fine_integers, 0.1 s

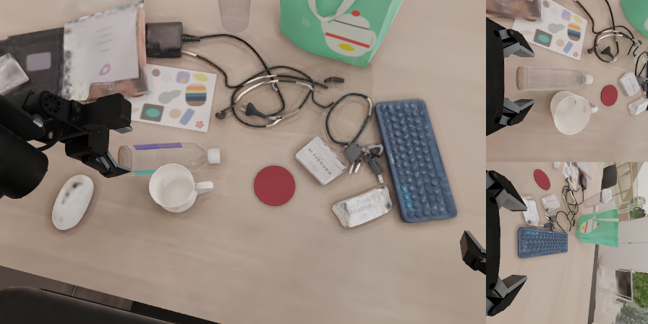R 352 -429 182, 74 33 -59, 37 -93 -5, 107. L 338 230 91, 13 -39 -91, -95 -32 0, 79. Camera 159 -61 810, 29 8 -95, 27 -96 0
35183,-42873,18170,-25851,-4675,-12961,10660,33841,23001,9139,23136,-16589,5017,7871

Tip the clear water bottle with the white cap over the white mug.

35183,-42873,18170,-25851,-4675,-12961,10660,34053,22396,7884,23107,-16590,5032,7952
